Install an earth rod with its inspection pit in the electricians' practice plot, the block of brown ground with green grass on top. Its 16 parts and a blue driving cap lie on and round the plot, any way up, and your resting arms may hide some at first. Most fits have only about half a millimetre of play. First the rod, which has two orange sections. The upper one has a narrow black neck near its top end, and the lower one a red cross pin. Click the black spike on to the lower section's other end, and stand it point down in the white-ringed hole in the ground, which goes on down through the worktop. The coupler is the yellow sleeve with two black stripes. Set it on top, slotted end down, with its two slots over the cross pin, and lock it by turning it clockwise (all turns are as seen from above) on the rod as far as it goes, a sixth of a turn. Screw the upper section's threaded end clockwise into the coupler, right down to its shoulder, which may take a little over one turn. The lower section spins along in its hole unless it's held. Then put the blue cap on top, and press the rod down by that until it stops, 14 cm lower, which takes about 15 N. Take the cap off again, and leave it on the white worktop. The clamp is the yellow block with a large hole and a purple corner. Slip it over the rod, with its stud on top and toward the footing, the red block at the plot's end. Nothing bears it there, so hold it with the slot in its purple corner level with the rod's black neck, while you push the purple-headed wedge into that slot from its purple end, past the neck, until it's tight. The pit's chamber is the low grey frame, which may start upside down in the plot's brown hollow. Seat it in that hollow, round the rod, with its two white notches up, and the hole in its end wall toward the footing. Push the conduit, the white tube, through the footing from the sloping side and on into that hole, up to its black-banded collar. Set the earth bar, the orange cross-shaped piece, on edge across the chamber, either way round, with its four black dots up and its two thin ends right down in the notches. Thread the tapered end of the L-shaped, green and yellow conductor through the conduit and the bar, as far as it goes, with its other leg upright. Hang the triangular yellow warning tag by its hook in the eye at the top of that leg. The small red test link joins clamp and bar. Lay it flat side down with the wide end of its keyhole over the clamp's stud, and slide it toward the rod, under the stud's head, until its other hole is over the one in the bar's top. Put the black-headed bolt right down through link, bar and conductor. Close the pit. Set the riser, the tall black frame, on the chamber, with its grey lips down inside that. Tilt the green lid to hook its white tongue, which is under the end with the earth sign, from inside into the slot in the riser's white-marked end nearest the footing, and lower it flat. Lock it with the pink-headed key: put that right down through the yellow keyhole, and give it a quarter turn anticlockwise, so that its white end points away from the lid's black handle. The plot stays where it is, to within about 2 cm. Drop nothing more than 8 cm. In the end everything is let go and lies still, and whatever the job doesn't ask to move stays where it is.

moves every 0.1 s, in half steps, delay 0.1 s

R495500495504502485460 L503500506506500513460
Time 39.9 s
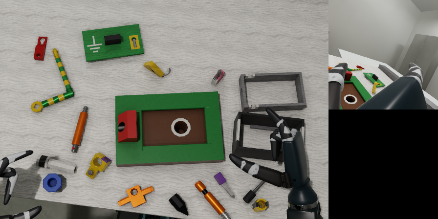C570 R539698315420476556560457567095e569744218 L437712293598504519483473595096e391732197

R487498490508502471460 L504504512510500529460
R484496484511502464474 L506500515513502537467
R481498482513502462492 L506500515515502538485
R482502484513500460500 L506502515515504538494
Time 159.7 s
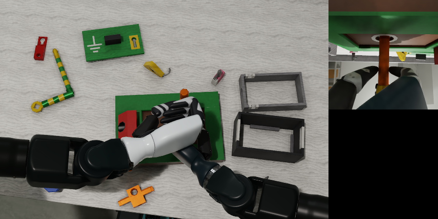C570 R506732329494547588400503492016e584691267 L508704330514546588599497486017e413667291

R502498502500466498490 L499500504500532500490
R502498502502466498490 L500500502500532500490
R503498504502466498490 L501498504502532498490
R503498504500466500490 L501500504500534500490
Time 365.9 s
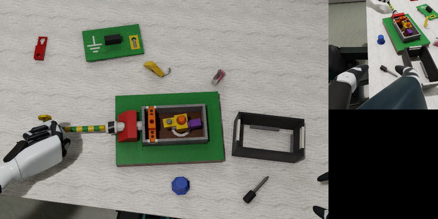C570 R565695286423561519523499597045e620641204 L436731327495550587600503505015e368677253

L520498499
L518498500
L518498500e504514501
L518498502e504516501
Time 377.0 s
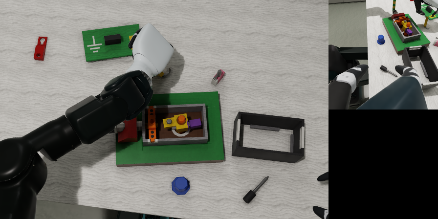C570 R565695286423561519523499597046e620641204 L489732366483596523552489585033e433688292

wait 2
L500514500498500500500
L500524502
L498526500496500503500
L500518500
L500512502
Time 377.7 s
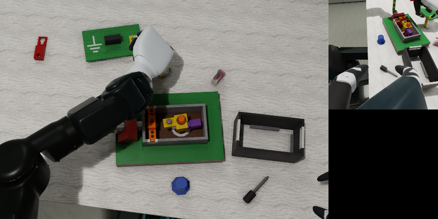C570 R565695286423561519523499597046e620641204 L489735366482596521552491585033e434690292

L500514502
L498516500
L498516500
L498512500
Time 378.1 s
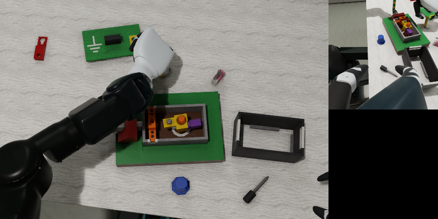C570 R565695286423561519523499597046e620641204 L489738367482596521552491585033e435691292

L498512500
L500508500
L500504498
hold
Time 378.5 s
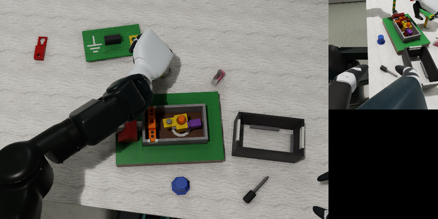C570 R565695286423561519523499597046e620641204 L489740367482596521552491585033e435692291

hold
hold
L498500500500500500465
L498500500500500500465
L498500500500500500490
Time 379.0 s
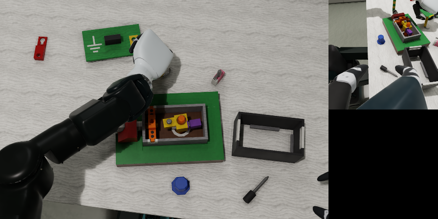C570 R565695286423561519523499597046e620641204 L489740367482596521552491585013e436692291

L500500500500500500494
L500500500500500500494
L500500500500500500494
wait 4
L500482500
L500464500
L500446500
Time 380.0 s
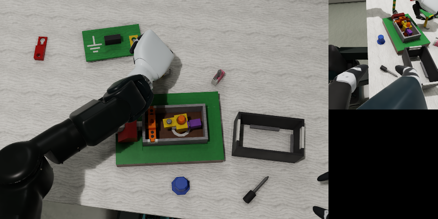C570 R565695286423561519523499597046e620641204 L489739366481596521553492585012e435691291

L500432502504504497494
L500416500509510493494
L497406496515514490494
L484412486509512479494
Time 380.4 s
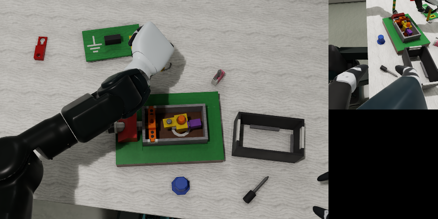C570 R565695286423561519523499597046e620641204 L489727366484595525557488582012e430686292

L477424477502512467494
L470444472495508462494
L465466468491506463494
L469476466489504463494
